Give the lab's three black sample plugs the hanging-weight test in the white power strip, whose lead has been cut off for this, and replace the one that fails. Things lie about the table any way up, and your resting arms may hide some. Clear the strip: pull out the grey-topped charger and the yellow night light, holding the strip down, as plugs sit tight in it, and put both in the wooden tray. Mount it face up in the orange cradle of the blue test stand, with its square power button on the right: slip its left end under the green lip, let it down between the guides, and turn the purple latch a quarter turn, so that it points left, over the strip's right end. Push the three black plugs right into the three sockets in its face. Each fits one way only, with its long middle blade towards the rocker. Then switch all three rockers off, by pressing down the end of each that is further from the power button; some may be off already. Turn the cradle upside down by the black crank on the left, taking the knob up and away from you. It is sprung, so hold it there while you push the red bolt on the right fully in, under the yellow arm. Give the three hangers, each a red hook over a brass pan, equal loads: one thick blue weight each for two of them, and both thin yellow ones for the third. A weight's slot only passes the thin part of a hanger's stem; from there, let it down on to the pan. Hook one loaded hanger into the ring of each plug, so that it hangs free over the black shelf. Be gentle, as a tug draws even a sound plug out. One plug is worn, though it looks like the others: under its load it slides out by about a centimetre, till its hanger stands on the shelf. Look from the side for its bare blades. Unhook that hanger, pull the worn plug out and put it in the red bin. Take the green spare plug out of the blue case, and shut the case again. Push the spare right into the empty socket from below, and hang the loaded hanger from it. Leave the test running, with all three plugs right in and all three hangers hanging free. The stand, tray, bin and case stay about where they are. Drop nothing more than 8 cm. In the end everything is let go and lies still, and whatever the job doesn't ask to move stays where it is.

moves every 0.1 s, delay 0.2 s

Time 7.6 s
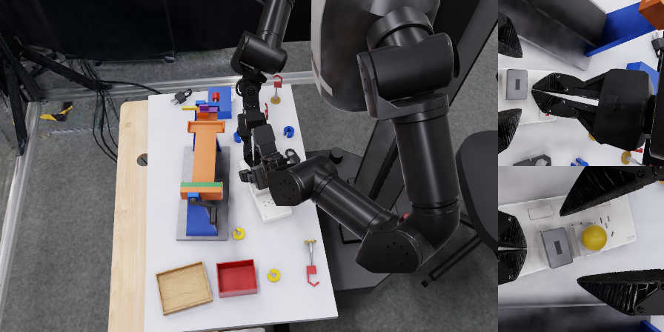C558 R503786433504589454401499490000e528690532 L503771425477577560593500536057e576686335

R502501501
R502501501
R502501501
R502501501
R502501501
R502501501
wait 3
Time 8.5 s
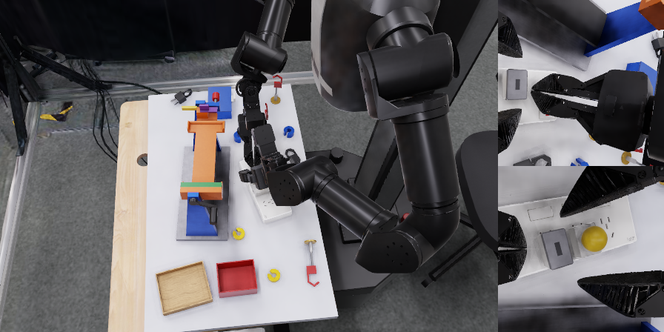C558 R503786433504589454401500490000e528690533 L503771425477577560593500536057e576686335

hold
R500502500
R500503500
R500503500 L500509502
R500502500 L500518503
R500502501 L501521504
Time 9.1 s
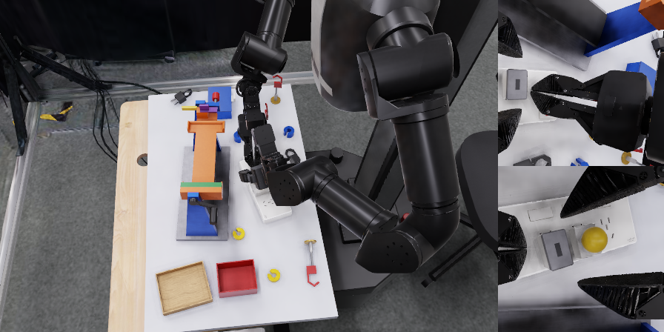C558 R503786433505588453401500489000e528690533 L503771425477577560593500536057e576686335

R500502501 L500520504
R500502502 L499519504
R500502502 L499518504
R500502501 L500511502500500500471
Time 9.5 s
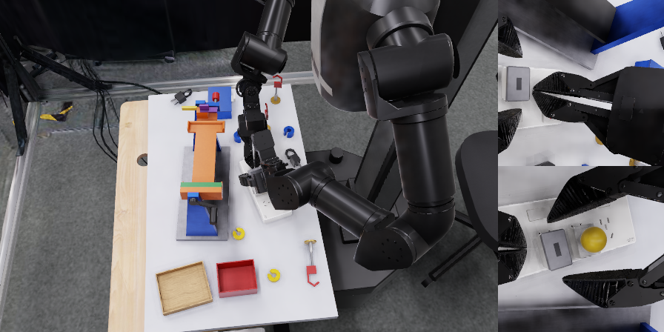C558 R503786433505588453401500489000e528690532 L503780427477577560593500536057e575689339

R500502501 L500503501501500500471
R500502502 L500500500501500500478
R500502502 L500500500500500500489
R500502502 L500500500500500500489
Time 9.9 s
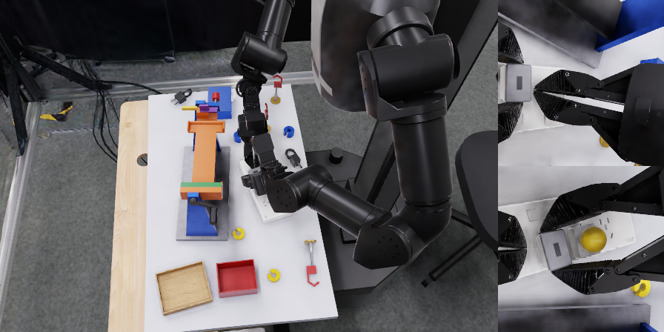C558 R503786433505588453401499489000e528690532 L503783427477576560593500536040e575690340

R500502502 L500500500500500500489
R500502502 L500495500
R500502501 L500489500
R500502501 L500485500
R500502502 L499483501
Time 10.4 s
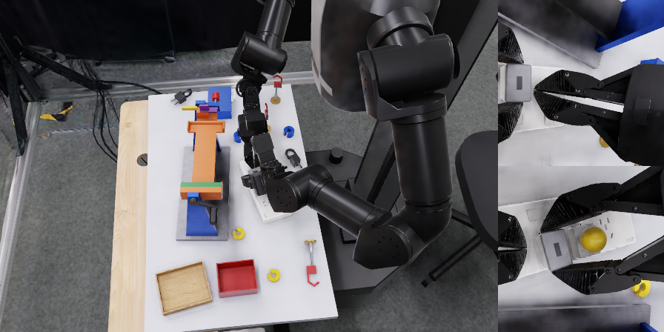C558 R503786433505588453401499489000e528691532 L503782427477577560593500536040e575690340

R500502503 L499483501
R500502503 L499485502
R500502502 L500489501
R500502502 L501491500
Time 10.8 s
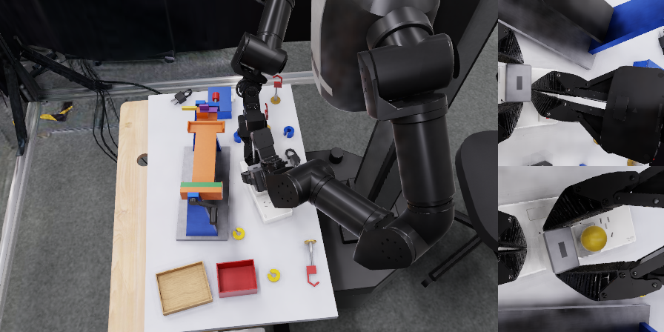C558 R503786433504588453401499489000e528691532 L502776427477576560593500536040e575689338

R500502503 L500491499
R500502503 L500491500
R500502503 L500491500
R500502502 L501494500
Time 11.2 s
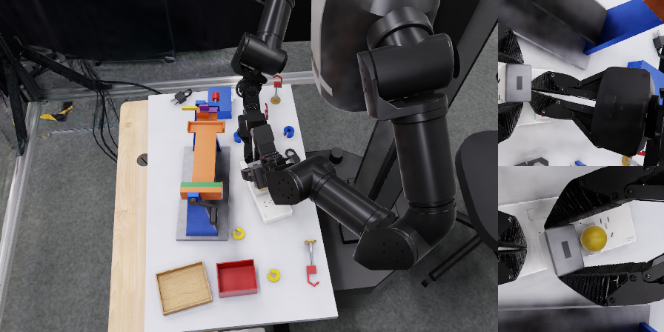C558 R503786433504588453401499489000e528691532 L502773427477576560593500536040e576688337

R500502502 L500497499
R500502503
R500502503
R500502503
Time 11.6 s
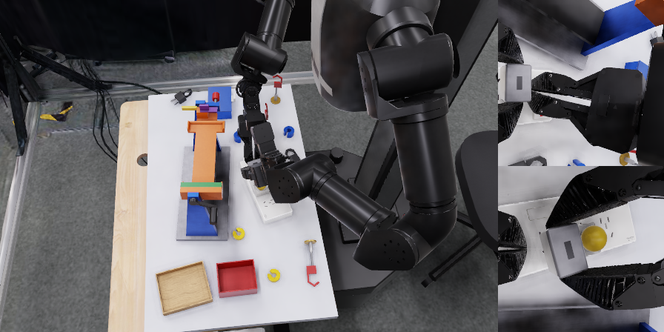C558 R503786433504588453401499489000e528691532 L502772427477576560593500536040e576686336

R500502503
R500502502
R500502502
R500502503
R500502503 L506478486
R500502502 L512456471
R500502503 L507462448
R500502503 L502478434
R500502502 L498494423497500500490
R500502502 L497501421496500500490
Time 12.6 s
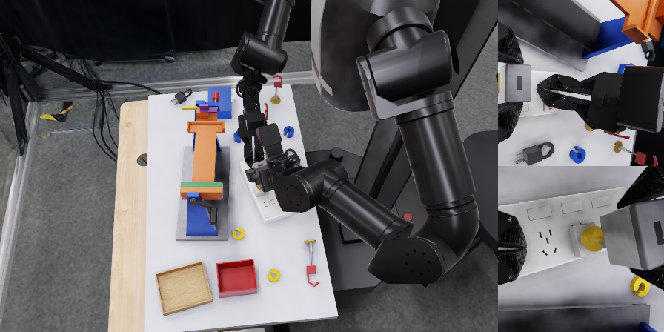C558 R503786433504588453401499489000e528691532 L506758411477575562594499535040e579671323

R500502503 L497504421494500499490
R500502503 L498505421493500498490
R500502503 L497504422490500497490
R500502503 L498504421486500496490e501474494
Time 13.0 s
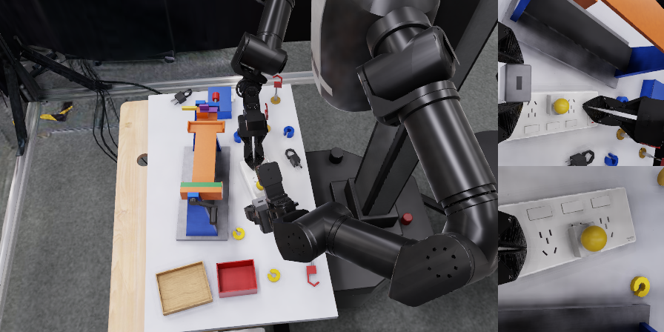C558 R503786433504588453401499489000e528691532 L505757382478578559594500535040e578651313

R500502502 L493504425482502495490e508492500
R500502502 L485503425479499495490
R500502503 L465505446478500494490
R500502503 L469505473485501496490
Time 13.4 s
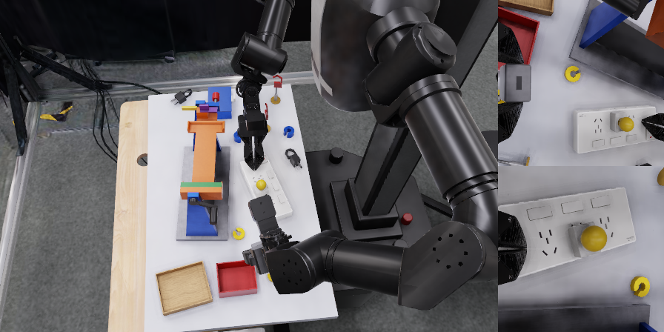C558 R503786433504588453401499489000e528691532 L505759355485589542594500534040e572641310

R500502503 L460507475481505495490
R500502502 L451516481478501492490
R500502502 L429515492476505493490
R500502503 L427516506479505493490
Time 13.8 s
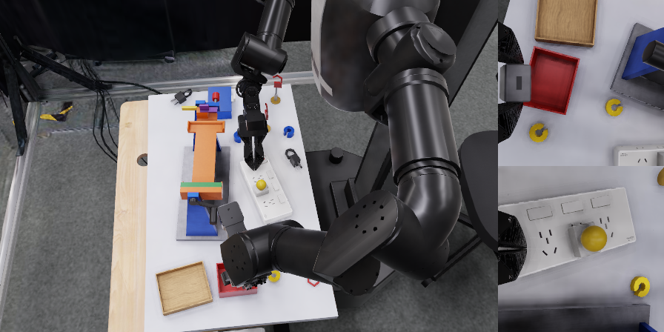C558 R503786433504588453401499489000e528691532 L491762342493598518594500535040e544631312

R500502503 L428518507480503494490
R500502503 L429521509482502495490
R500502502 L433524508483502495490
R500502503 L458535504489501497490
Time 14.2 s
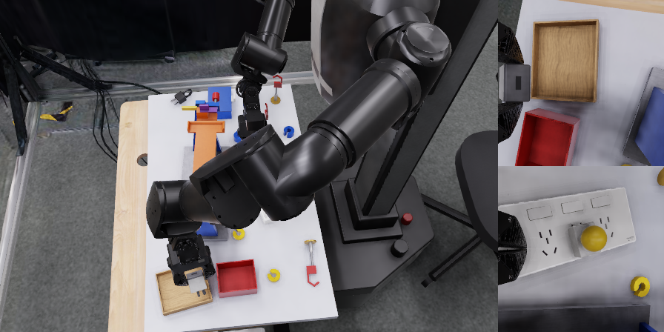C558 R503786433504588453401499489000e528691532 L463769342504599489595500531040e508635336

R500502503 L480545501494501500490
R500502502 L499538495
R500502502 L501525497
R500502503 L498510497500499501514
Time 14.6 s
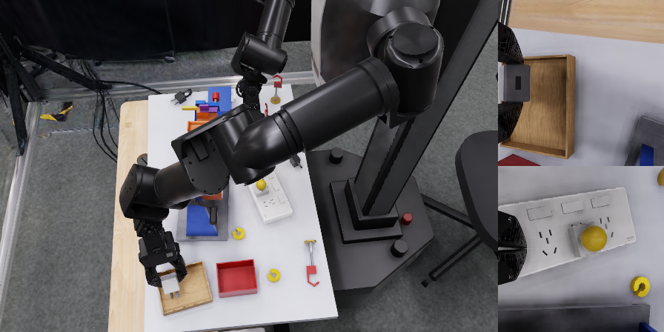C558 R503786433504588453401499489000e528691532 L449783344507597476596500529040e498653359

R500502503 L499503497500499500509
R500502502 L498499498499500500507
R500502503 L498499498
R500502503 L499499498
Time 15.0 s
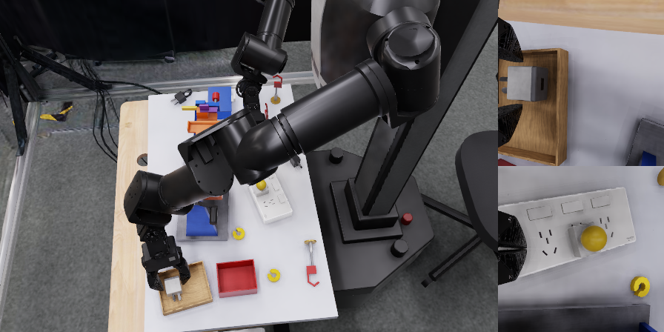C558 R503786433504588453401499489000e528691532 L449787344508597476596500530048e499660362

R500502503 L499499496
R500502503 L499499497
R500502502 L499499497
R500502502 L499499497
R500502503 L499499497
R500502503 L499499497
R500502502 L499499497
R500502502 L499500498
R500502503
R500502503
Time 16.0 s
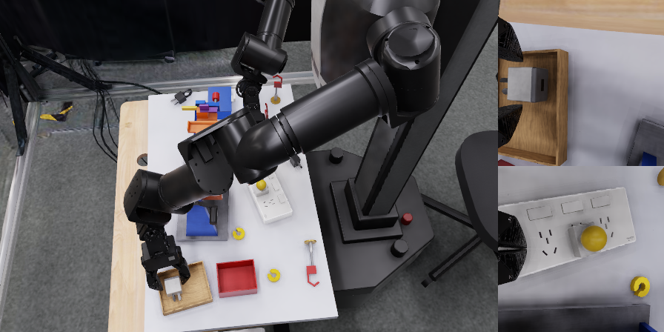C558 R503786433504588453401499489000e528691532 L449787344508597475596500529048e499660363

R500502503
R500502503
R500502502 L500485500
R500502503 L500469500
R500502503 L510455503506499503500
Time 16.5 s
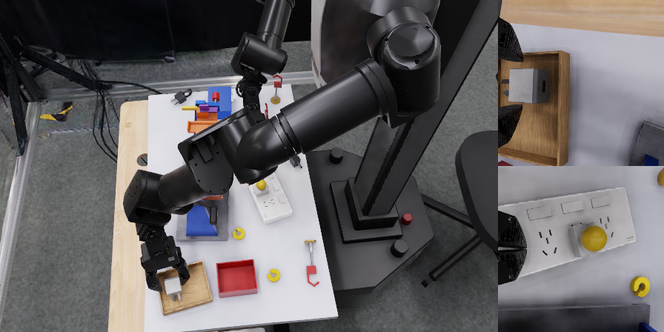C558 R503786433504588453401499489000e528691532 L449786343508596475596500529048e499657361

R500502503 L523452508511499504500
R500502502 L546460514520498505500
R500502502 L558469521526498508500
R500502503 L570475520528497508500
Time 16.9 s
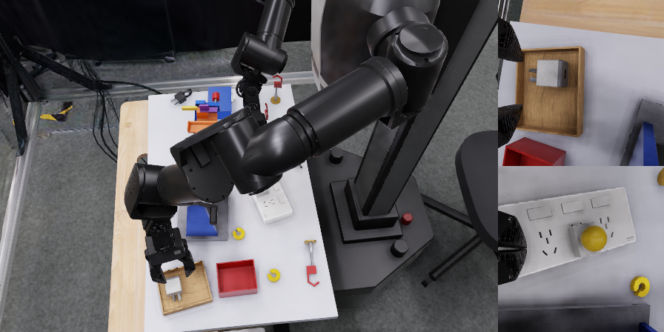C558 R503786433504588453401499489000e528691532 L457769347501599489596502529048e507639340

R500502503 L570476522528497508500
R500502503 L568478526529497509500
R500502503 L567480529530497509500
R500502502 L555493542528496508505
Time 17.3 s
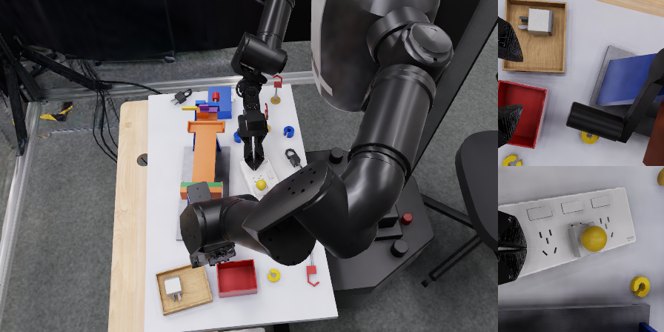C558 R503786433504588453401499489000e528691532 L483759355488595528595503531048e536631315

R500502502 L540503554526496507505
R500502503 L528515561517499504506
R500502503 L523526560508499500500
R500502502 L520526568504502499500
